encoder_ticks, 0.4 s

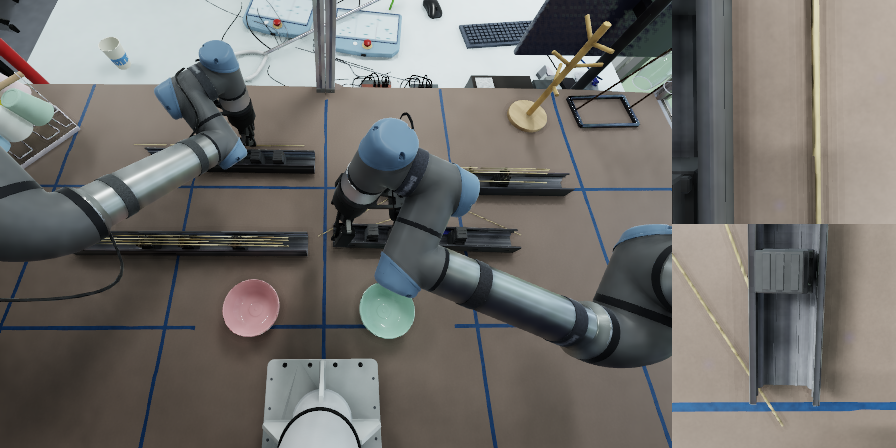R joints 33 -49 98 -86 116 162, 426 -32 155, 0 24 -97, -100 1 1, 88. L joints -52 -155 -27 -123 -124 -139, 749 223 16, 0 0 -100, 100 -1 0, 2. Camera 164 -16 808, 37 -2 -93, -1 -100 2
2422,1492,3168,1069,3372,3888,88,1458,287,1746,654,638,467,2

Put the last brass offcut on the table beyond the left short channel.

2422,1492,3168,1069,3372,3888,87,1460,284,1749,651,640,465,0
